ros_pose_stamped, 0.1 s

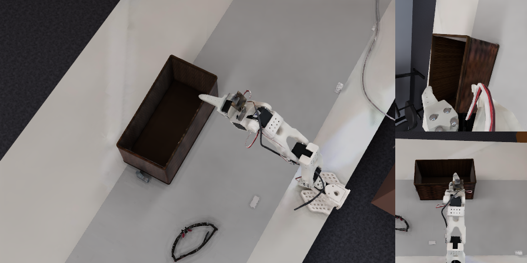R 302 5 193, 67 -1 -74, -73 -21 -65, 57. Camera 107 391 1437, 15 -24 -96, -85 -53 0
pose: {position: {x: 0.3022, y: 0.0051, z: 0.1926}, orientation: {x: -0.724, y: 0.589, z: -0.282, w: 0.222}}
gripper: {position: 0.0572}

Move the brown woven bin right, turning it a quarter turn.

pose: {position: {x: 0.3035, y: -0.0142, z: 0.1908}, orientation: {x: -0.685, y: 0.632, z: -0.281, w: 0.227}}
gripper: {position: 0.0599}
